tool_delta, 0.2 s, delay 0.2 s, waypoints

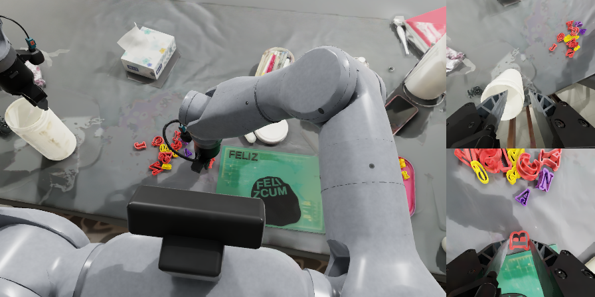R -41 840 357, -1 100 -1, 41 1 91, 32. L -438 645 417, 0 100 0, 79 0 -61, 37. Camera 864, 0 90 43, 100 0 0

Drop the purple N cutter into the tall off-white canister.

R501502500500500500508 L567587530500501504501
